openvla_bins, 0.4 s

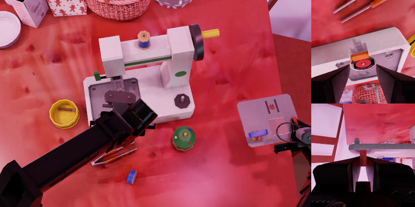R 365 51 986, -16 -60 78, -98 17 -7, 8. L -94 49 1069, -10 -13 99, -99 -7 -11, 48. Camera 1106, 0 -36 -93

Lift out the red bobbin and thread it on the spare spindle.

128 128 128 128 128 128 0 126 112 147 141 132 100 138
